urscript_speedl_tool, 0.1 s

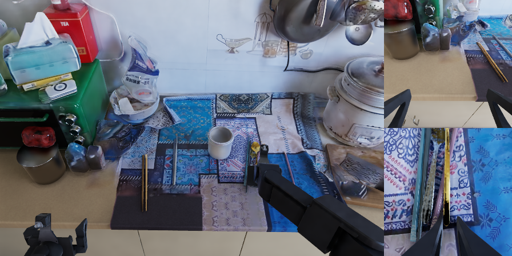R 240 859 594, 6 88 46, 99 0 -12, 18. L -338 747 375, 2 35 93, 100 -2 -1, 99. Camera 872, 0 71 70, 100 -1 0

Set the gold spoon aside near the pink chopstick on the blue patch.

speedl(in_tool([0.019, -0.001, -0.009, -0.01, 0.07, 0.04]), a=5) # right
rq_move(205) # right
speedl(in_tool([0.000, 0.000, 0.000, 0.00, 0.00, 0.00]), a=5) # left
rq_move(2) # left
